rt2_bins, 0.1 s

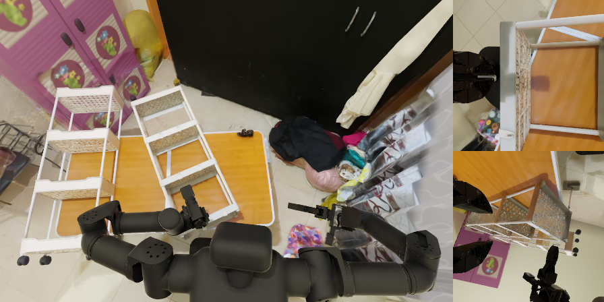R 270 -255 291, 23 94 -26, -16 30 94, 46. L 178 147 254, -9 -5 -99, 45 -89 0, 3. Camera 46 45 1427, 39 0 -92, 3 -100 1

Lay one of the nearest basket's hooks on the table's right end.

0 128 128 128 128 128 128 142 137 119 128 127 126 128 255
